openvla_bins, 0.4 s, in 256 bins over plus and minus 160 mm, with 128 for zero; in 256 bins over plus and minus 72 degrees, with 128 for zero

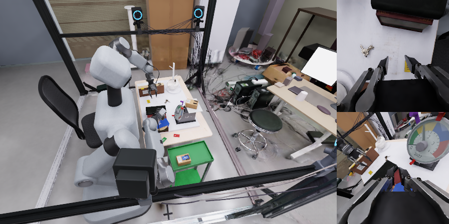R -39 -1 1320, 29 -26 92, 74 68 -4, 16. L -146 -150 1548, 14 85 51, -91 31 -27, 44. Camera 1070, 1 -71 -71

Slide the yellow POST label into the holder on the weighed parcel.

128 128 128 128 128 128 40 86 125 163 132 134 139 111
